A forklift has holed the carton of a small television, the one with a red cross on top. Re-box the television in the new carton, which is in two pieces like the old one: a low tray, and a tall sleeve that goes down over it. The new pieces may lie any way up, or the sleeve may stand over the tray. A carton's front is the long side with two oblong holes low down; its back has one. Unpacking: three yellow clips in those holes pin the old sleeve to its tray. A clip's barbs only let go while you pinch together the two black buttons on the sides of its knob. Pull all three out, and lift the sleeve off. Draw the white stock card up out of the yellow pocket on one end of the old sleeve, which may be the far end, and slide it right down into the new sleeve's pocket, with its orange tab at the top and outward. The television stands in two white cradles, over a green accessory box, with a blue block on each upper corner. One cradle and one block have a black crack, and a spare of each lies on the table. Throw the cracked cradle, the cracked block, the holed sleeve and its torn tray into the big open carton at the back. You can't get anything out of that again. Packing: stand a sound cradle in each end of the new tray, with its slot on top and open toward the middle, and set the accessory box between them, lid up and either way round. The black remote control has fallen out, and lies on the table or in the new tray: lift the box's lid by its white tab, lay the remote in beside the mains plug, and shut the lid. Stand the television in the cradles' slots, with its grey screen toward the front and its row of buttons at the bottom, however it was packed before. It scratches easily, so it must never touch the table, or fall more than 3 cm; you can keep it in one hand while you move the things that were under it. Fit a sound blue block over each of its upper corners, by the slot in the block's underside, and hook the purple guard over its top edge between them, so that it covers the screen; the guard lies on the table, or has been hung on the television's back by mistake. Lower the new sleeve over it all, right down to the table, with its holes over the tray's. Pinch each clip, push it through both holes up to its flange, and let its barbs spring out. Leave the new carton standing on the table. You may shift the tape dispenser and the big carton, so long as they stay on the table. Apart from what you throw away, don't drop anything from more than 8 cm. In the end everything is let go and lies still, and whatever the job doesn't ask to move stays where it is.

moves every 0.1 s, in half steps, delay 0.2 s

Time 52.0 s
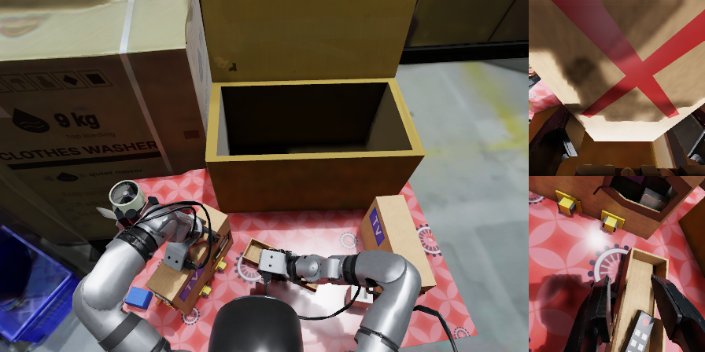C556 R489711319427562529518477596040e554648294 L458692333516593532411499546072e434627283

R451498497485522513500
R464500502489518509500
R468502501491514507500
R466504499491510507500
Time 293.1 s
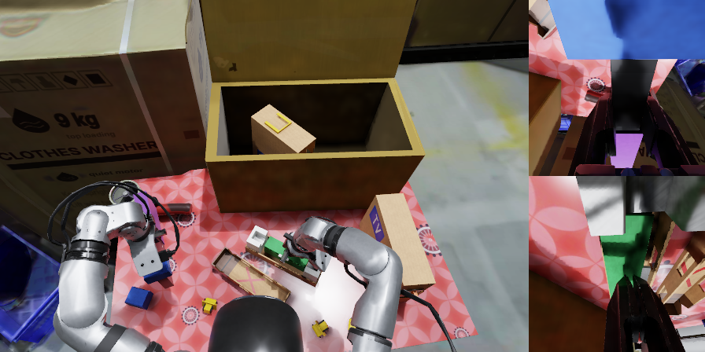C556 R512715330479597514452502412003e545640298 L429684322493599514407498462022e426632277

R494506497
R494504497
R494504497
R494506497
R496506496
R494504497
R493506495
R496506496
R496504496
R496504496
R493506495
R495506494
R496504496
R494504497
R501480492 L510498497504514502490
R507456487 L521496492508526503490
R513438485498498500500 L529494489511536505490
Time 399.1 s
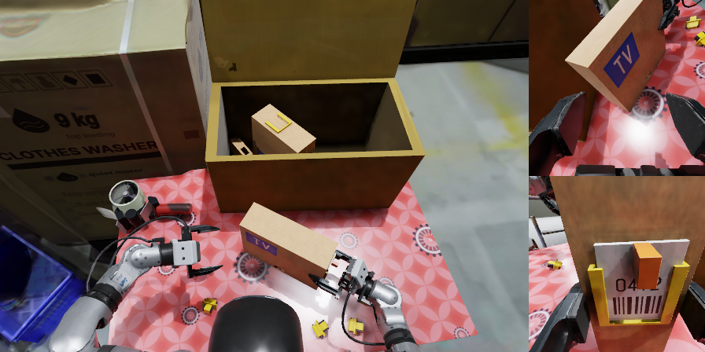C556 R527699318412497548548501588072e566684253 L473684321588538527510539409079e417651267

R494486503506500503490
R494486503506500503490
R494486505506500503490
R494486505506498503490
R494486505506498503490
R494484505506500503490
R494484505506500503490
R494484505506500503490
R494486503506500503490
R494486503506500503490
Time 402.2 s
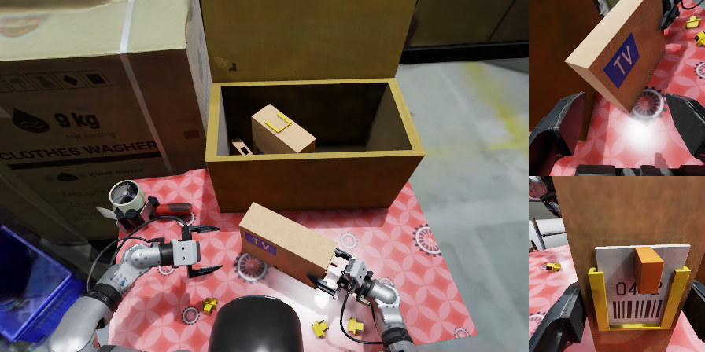C556 R526699318412495548548499588079e566684254 L473684321588538527510539409079e417651267

R569498467 L500524480515532527474
R573496469 L500520480517532528493
R563496470502502500500 L500522480517534530500
R553498471502500496500 L498522478517534530500
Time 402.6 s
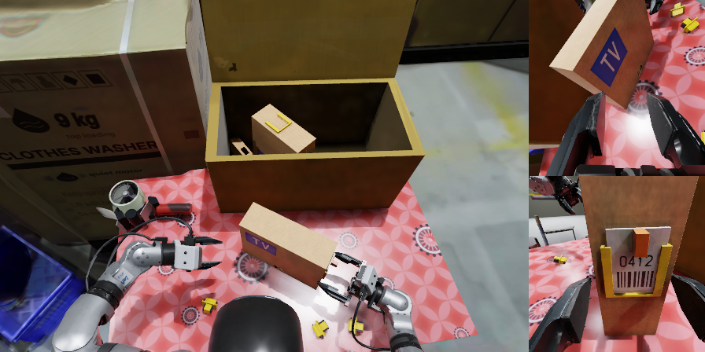C556 R533700313412496547547499588079e567683252 L473687318587546517494544411040e417652269

R534500475501494488500 L496522476517534528500
R522504476500492480500 L493520475517534528500
R510508477498486476500 L495520474519534528500
R501510474497482472500 L494518477519534530500
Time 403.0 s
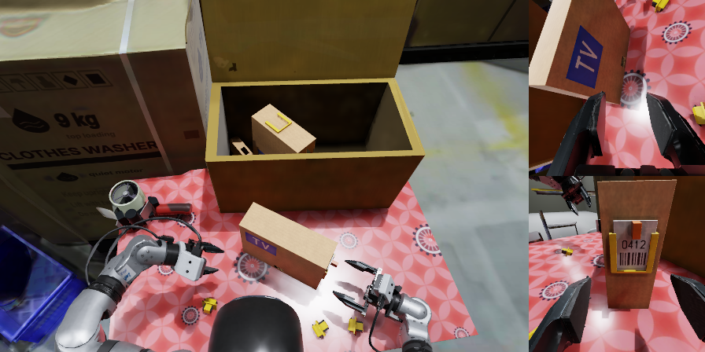C556 R541700308410500544544497590079e569680250 L472692313580560505469549419039e418652270

R499512474497478470500 L493520475517534528500
R497514470497476470500 L493520473517534528500
R497516470497472470460 L493520473517534528500
R497516470497470468460 L493518475517536528500
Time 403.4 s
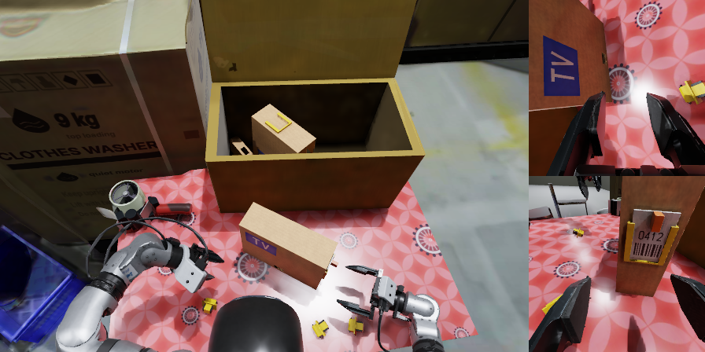C556 R541702303407519532530491595079e573675250 L470696308568574496443549434039e418651271

R499518472497470468474e518464516 L490518477517536528500
R499516472497470468493e516464517 L490520475517536528500
R499518472497470470500 L490520475517536528500
R497518472497468470500 L490520477517536528500
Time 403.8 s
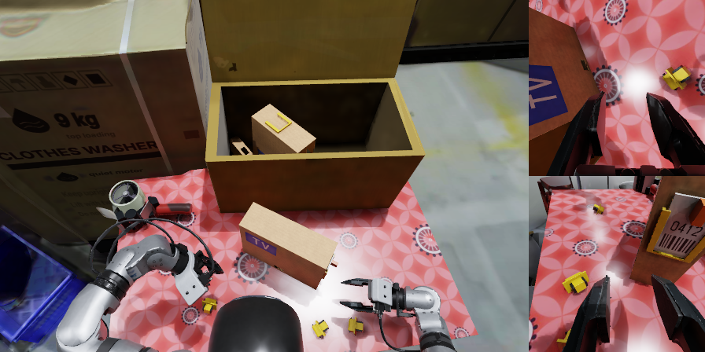C556 R541704298408536515512489599040e575671251 L468699304555583492426544450039e419651272

R497516474497468468500 L488522479517536528500e500510504
R497516474497468468500 L488522479515536529500e501512506
R495516474497466470500 L488520481517536527500
R496516476497466470500 L486518483519536526500
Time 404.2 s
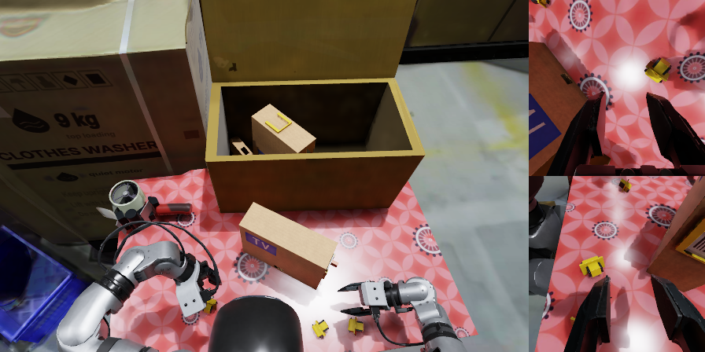C556 R540707293415552497490490599040e577666254 L465703300539592489411534471039e419651272

R495518474499466470500e504474522 L486524481517536528500
R493520473499466468500e502474522 L486526481515536529500
R487528473497468472500 L486528483515534527500
R483532473498472476500 L487526485512530523500
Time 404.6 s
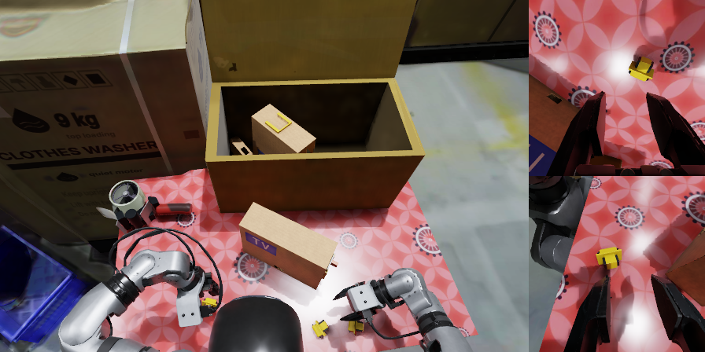C556 R539709289429567479467494594040e577663257 L462707297522597492402521494039e419652273

R488526481498478480500 L489524487510526519500
R495516490499488488500 L491524489506520516500
R498506498 L493524491503516514500
Re501488506 L493522491503512512500
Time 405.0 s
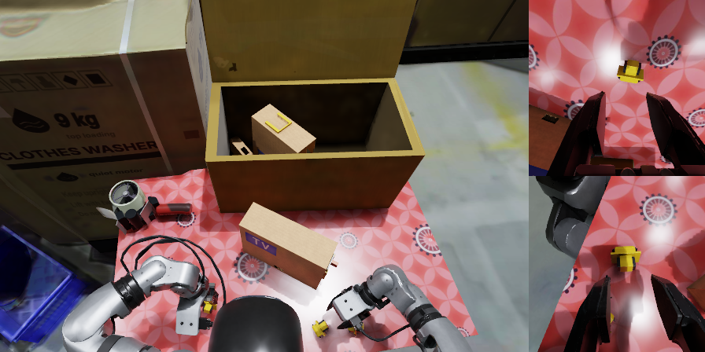C556 R536714285443576468451500587040e577662260 L460710295509600497401509511039e420653274

Re501486508 L493520493503510510500
L495518492503510508500
L495518494503510508500
R500498504 L495518492501510508500
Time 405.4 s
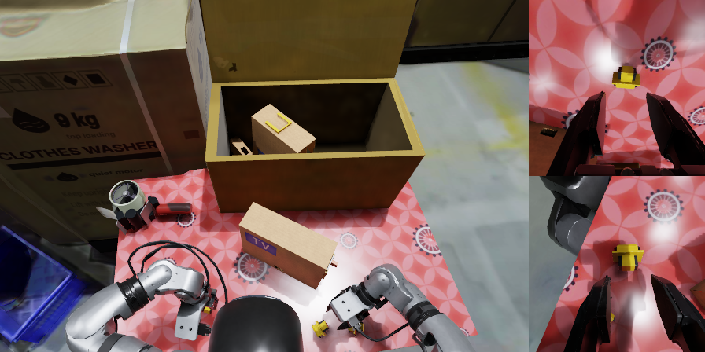C556 R536715284446577466449502586040e577661261 L458713294503600499402503519039e420655275

R501498506 L497516494501508506500
R500498504 L497510494500504504500
R500498504 L498506496
R500498504 L500504496
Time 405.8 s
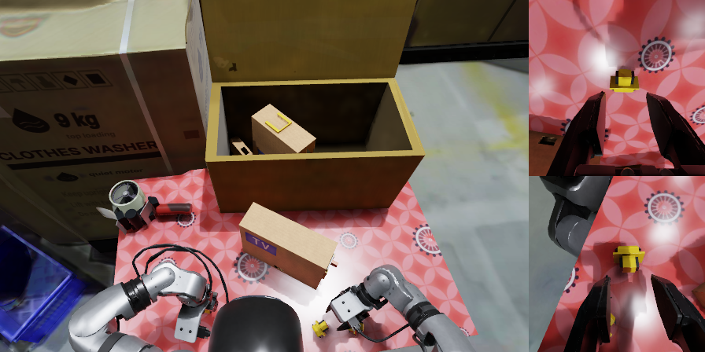C556 R536715284445577466449502586040e577660261 L458715293500600500403500523039e420656275

R500498504 L498504496
L498504496
R498498504 L498504496
R498498504 L498504496
L498504496
L498504496
L498504496
L498504496
L498504498
hold
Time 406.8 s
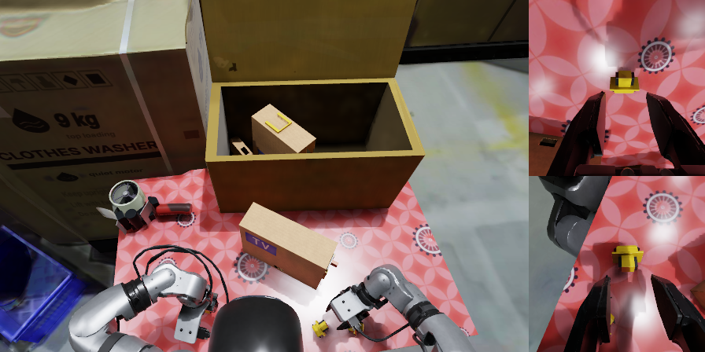C556 R536715284445576467450501586040e577660262 L458715293500600500403500524039e420656275

hold
hold
L500518500
L500532500
L500530502
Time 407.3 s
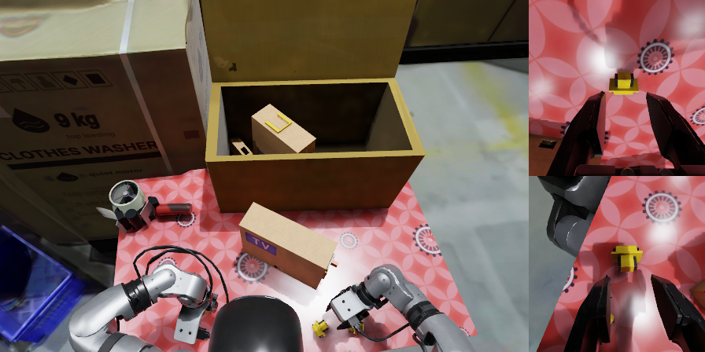C556 R536714285445576467450501587040e577660262 L457716293499600500403499524039e420656275

L500524504
L500522502
L502522502
L502518502
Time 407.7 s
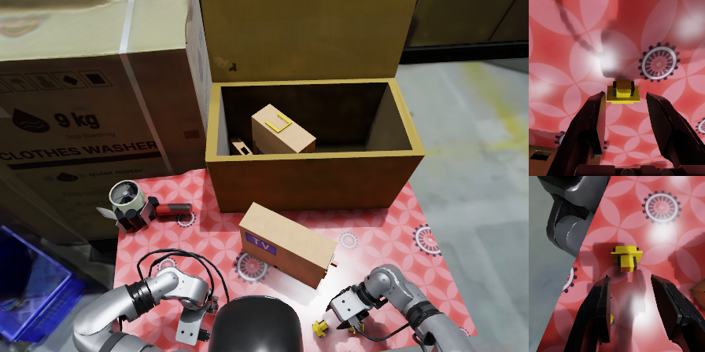C556 R536714285445576467450501587040e577661262 L457721293499600500403499524039e421659275

L502516502
L500514502
L502510502
L502508502
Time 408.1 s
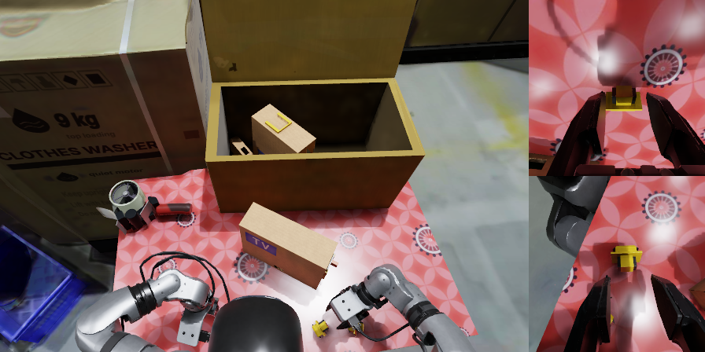C556 R536714285445576467450501587040e577661262 L457724293498600500403498524039e421660276

L502508500
L502508500
L504506500
L504504500498500500461
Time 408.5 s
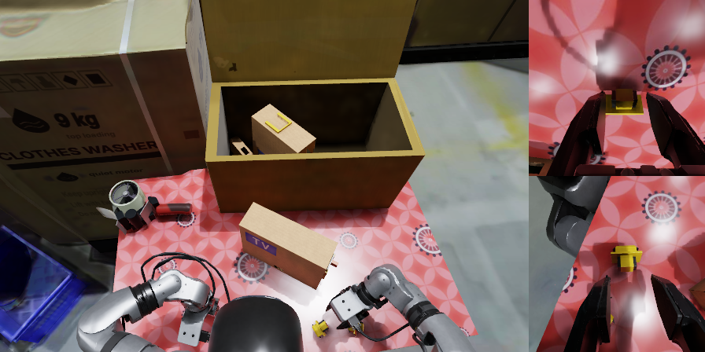C556 R536714285445576467450501587040e577661262 L457726293498600500403499524039e421661276

L504502500498502500461
L502500500498500500476
L502500500500500498485
L502500500500500498485
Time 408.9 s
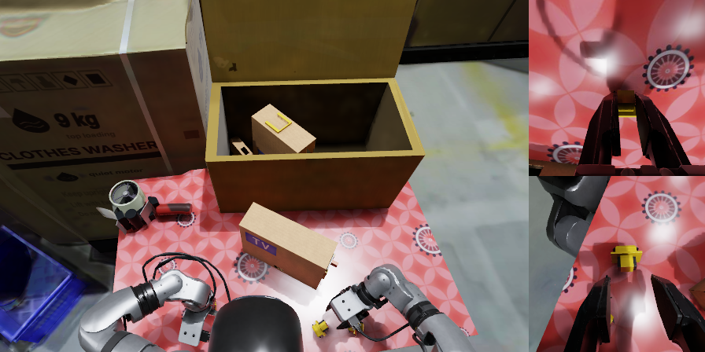C556 R536714285445576467450501587040e577661262 L457727293498600500403498524016e421662276

L502500500500500500485
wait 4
L502474500
L502448500
L522450504503504494490
L541468512507510491490
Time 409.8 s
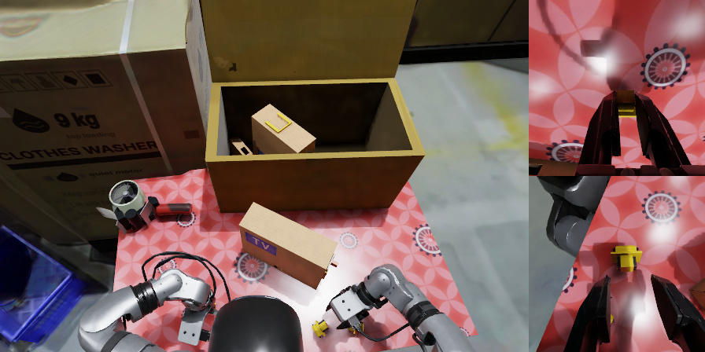C556 R536714285445576467450501587040e577661262 L457724293497600500403497523016e422661276

L563484524513512491490
L574488533519514490490
L551492525515508492490
L549492529518508494490
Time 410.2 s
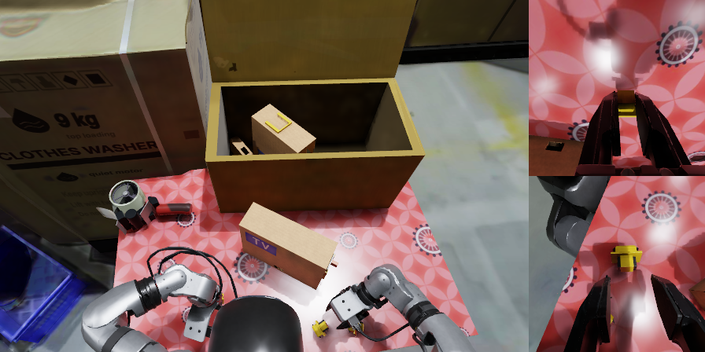C556 R536714285445576467450501587040e577661262 L465720296502600504404501529016e423661279

L558492535520510494490
L562492534519510492490
L556494535522508494490
L564494536523510494490
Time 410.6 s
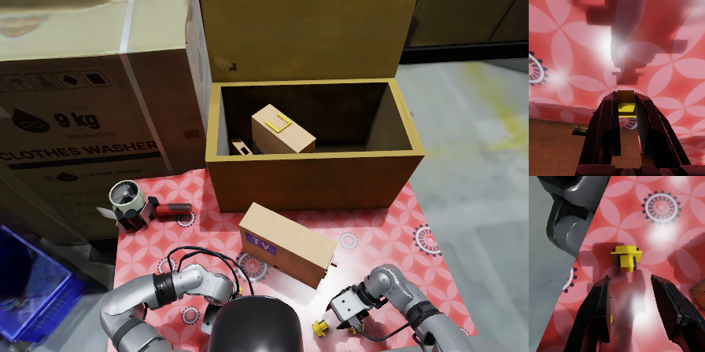C556 R536714285445576467450501587040e577661262 L477719301508599514407503536016e430665286

L566492536523510492490
L560500534522508494490
L553508531520506496490
L551510527518506496490
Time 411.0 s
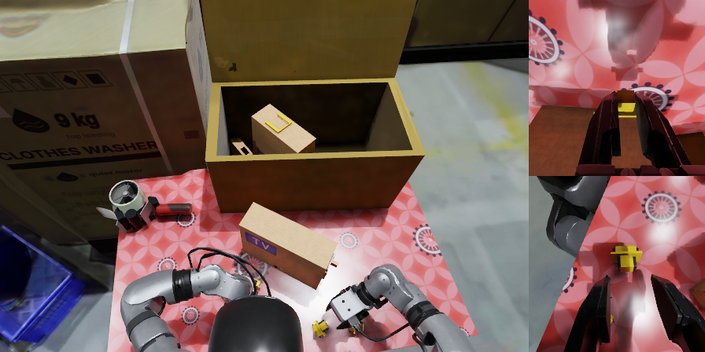C556 R536714285445576467450501587040e577661262 L487719305513596523409502542016e436669290

L539508524516504496490
L528504519514504497490
L520508518510502497490
L515510515506502497490
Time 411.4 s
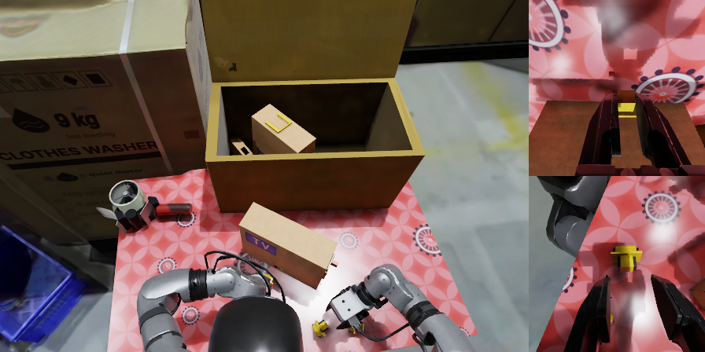C556 R536714285445576467450501587040e577661262 L495722309516594531411500545016e442672292

L513512513
L511510511
L509508509
L509508509
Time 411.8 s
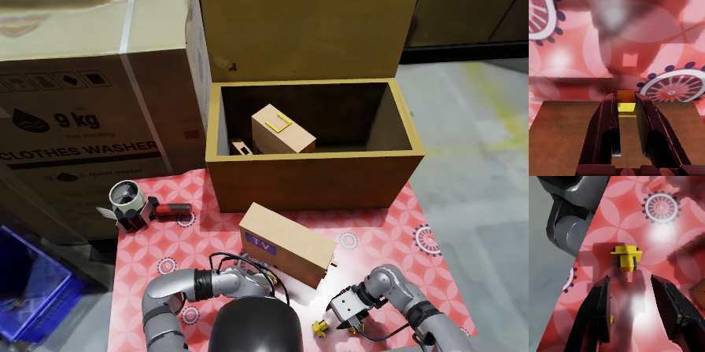C556 R536714285445576467450501587040e577661262 L497724311516593533411499546016e444673292

L511508509
L511506507504502500490
L509502505
L506498503
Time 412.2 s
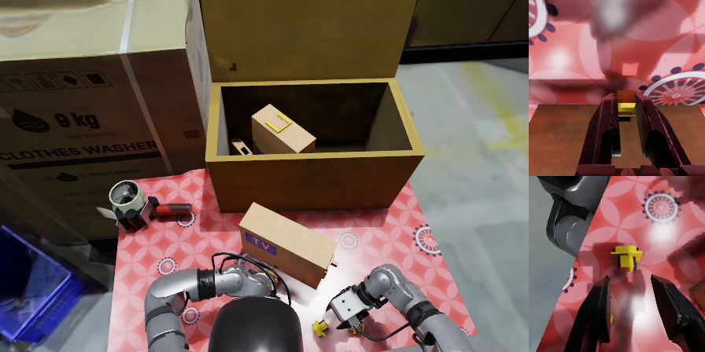C556 R536714285445576467450501587040e577661262 L498726312516593533411499546016e445674293

L504496504
L504496504
L506494503
L506494501
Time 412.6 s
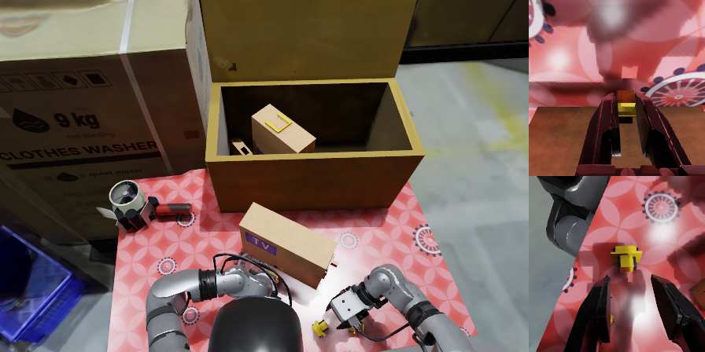C556 R536714285445576467450501587040e577661262 L498727312516593534411498546016e446674293

L504496502
L506496501
L506494501
L506494503
L506494503
L506494503
L506494503
L506494503
L506494503
L504494504
L504494504
L502494502
L502496502
L502496502
L502496504
L502496502
L502496502
L502496502
L502496502
L505496506502502498490
L509496509
L507498509
L505500510
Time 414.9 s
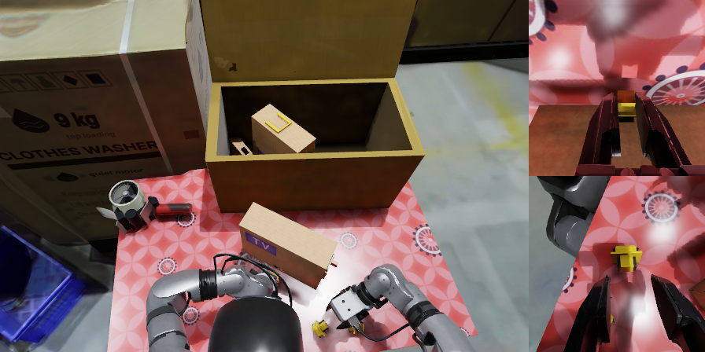C556 R536714285444576467450501587040e577661262 L499727312517592534411499547016e446674293

L503500508
L503498506
L500498504
hold
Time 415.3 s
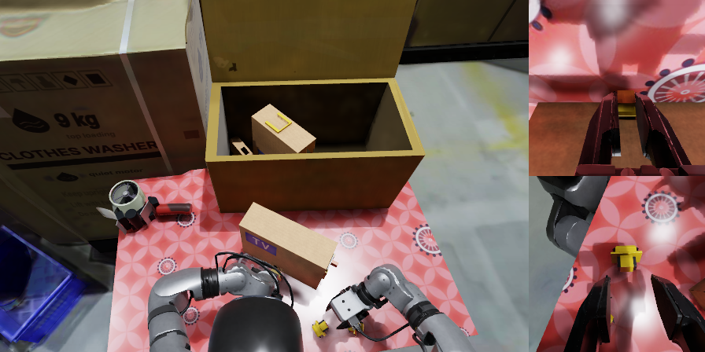C556 R536714285444576467450501587040e577661262 L500726313517592534412499547016e447674293

hold
L502500504
L504502504500500498490
L505502508
L507500511
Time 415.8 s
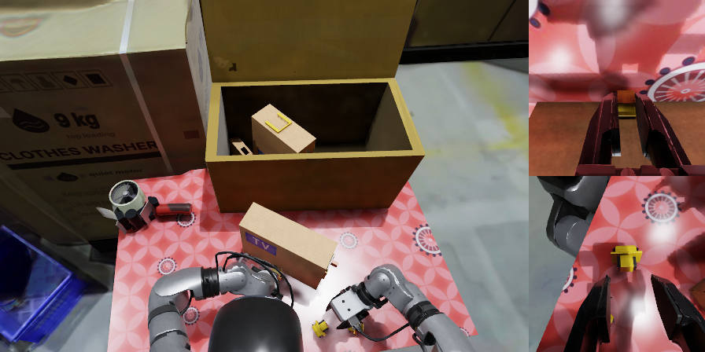C556 R536714285444576467450501587040e577661262 L500727314517592534412499547016e447674293

L505500514
L505500512
L505500512
L505500512
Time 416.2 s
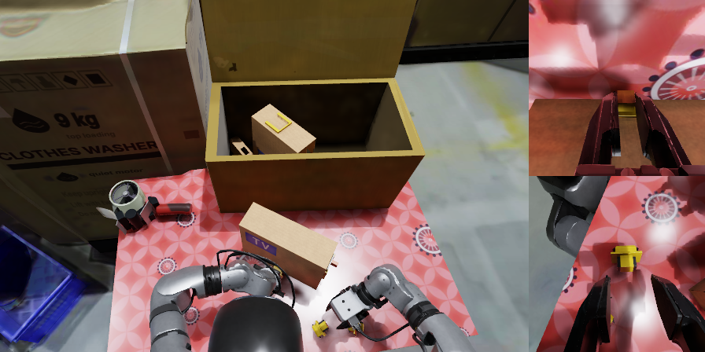C556 R536714285444576467450501587040e577661262 L501727315518592534412500547016e449674294

L505498514
L506498516
L505498514
L503498510
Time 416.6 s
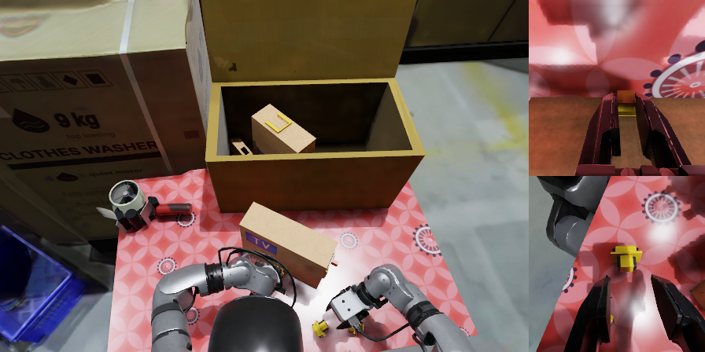C556 R536714285444576467450501587040e577661262 L502727317518592534412500547016e450673294

L501498506
hold
hold
L500500502502498500524
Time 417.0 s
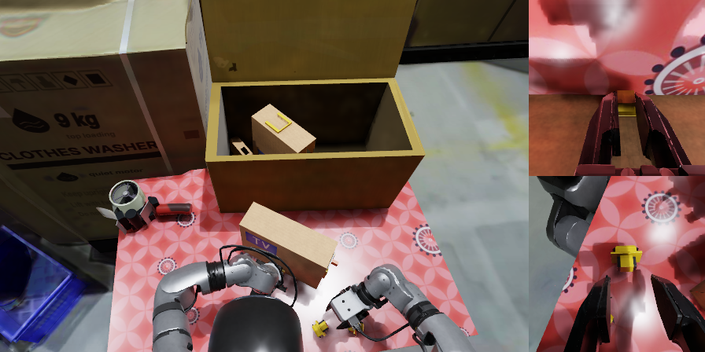C556 R536714285444576467450501587040e577661262 L503727318518592534412500547016e451673295

L500500502502498500524
L500500502500500500518
hold
hold
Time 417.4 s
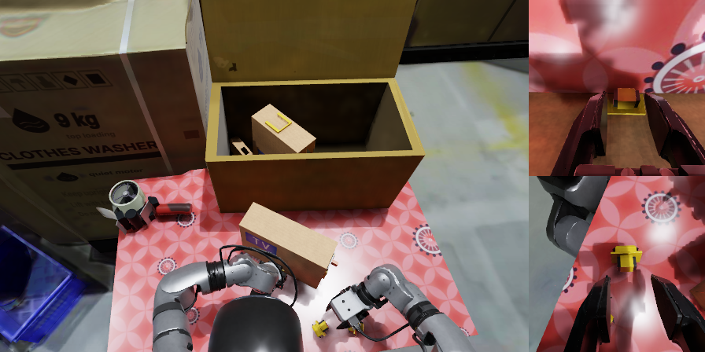C556 R536714285444576467450501587040e577661262 L503727319518592535411500546037e451673295

hold
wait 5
L495476488
L488450479
L493434475498502500500
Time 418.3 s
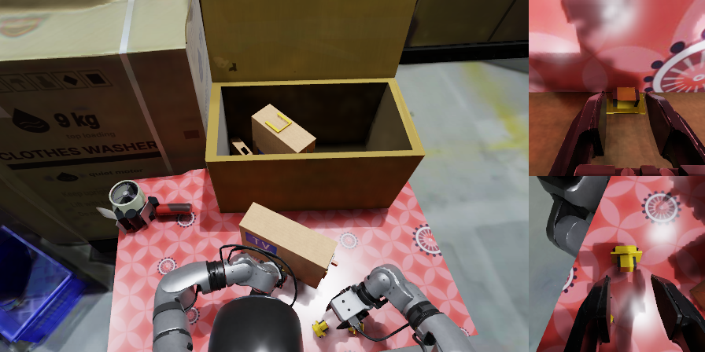C556 R536714285444576467450501587040e577661262 L502726319518592535412499547038e450671295

L500436476494506501500
L506442481488512505500
L506446483485516510500
L510434483477516514500
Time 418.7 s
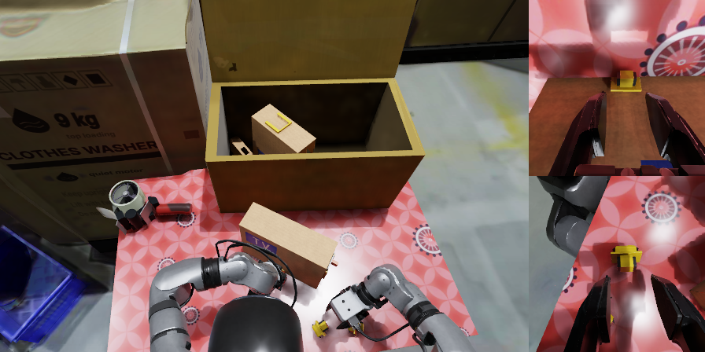C556 R536714285444576467450501587040e577661262 L502716315518593533413499549038e449667297

L514422481472514517500
L514404479468504519500
L510396477466496519500e552396501
L508396477467480515540e541400490
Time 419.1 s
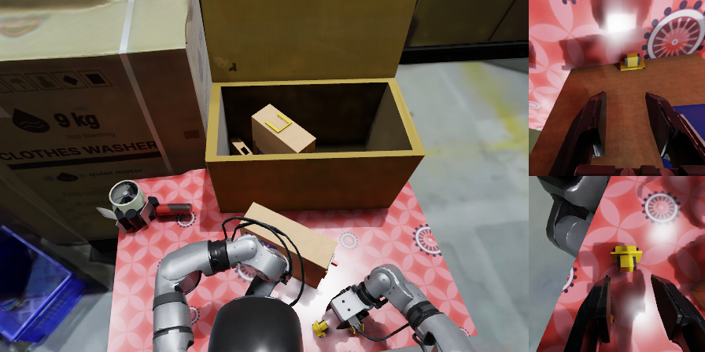C556 R536714285444576467450501587040e577661262 L505702313512597522419497558038e455655300

L504400480471468511540
L503426490477458506527
L504444502484452504508
L501464514490450505500
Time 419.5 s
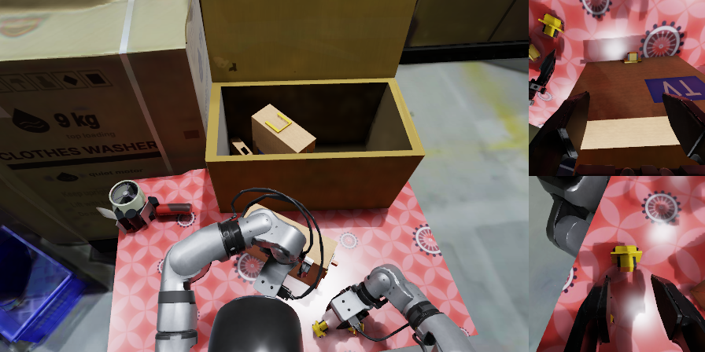C556 R536714285444576467450501587040e577661262 L506683310502600508414497551075e463639299

L500474522494448505500
L491486529501448506500
L483490534505450506500
L476492539511452511500
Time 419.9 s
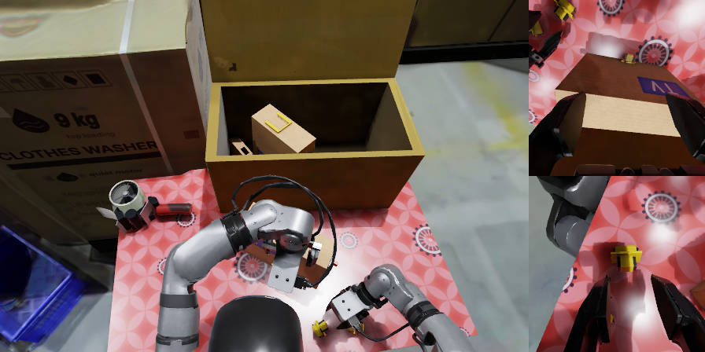C556 R536714285444576467450501587040e577661262 L507677311497600504403496526079e467632296

L470492543515454513500e507472485
L464496548520458518500e510472483
L462502548522460520500
L463504550524460518500
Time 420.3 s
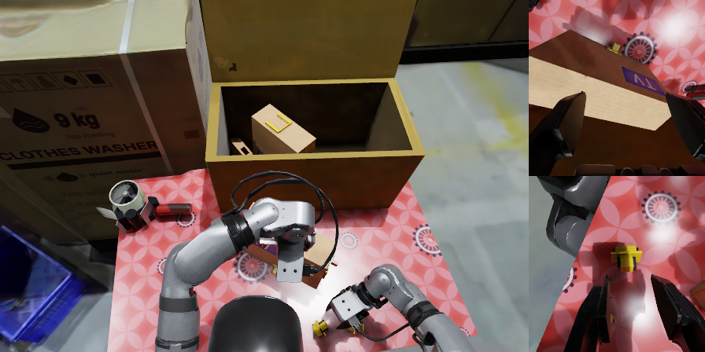C556 R536714285444576467450501587040e577661262 L503675318486598512401486498079e468628294

L463502552528458515500
L469500549527456511500
L474498545525454508500e523490488
L482496540522452500500e525492488
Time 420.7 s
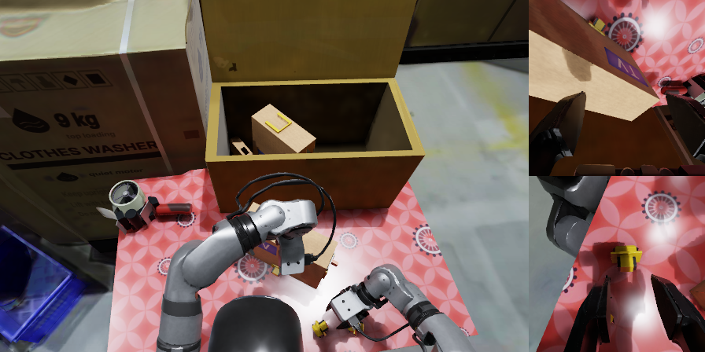C556 R536714285444576467450501587040e577661262 L499677323474595518405478478079e471626293

L485496536518450494500
L487496531513448489500
L493494529513448489500
L492496525511448487500
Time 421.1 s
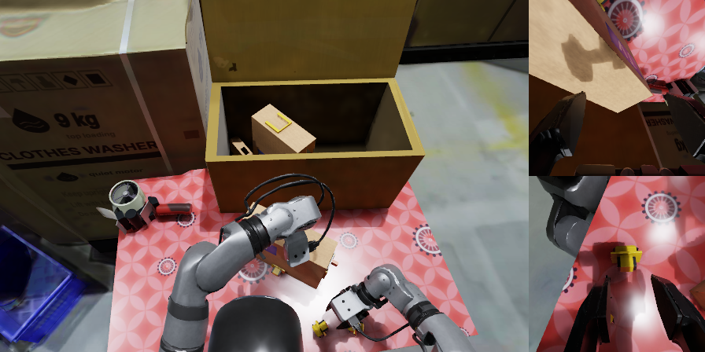C556 R536714285444576467450501587040e577661262 L497677328468592522414481453079e475626292

L494498523509448487500
L492500521506448483500
L492502521506448483500
L490502519506452483500e512508499
